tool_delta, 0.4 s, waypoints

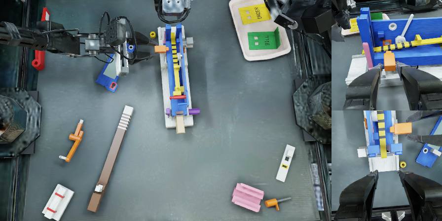R 9 732 446, -1 95 -30, -100 -2 -2, 29. L -38 779 371, 96 28 9, 8 6 -100, 17. Camera 874, -1 97 24, 100 1 0

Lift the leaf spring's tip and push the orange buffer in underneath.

R497497527504501494501 L500500500500500500483
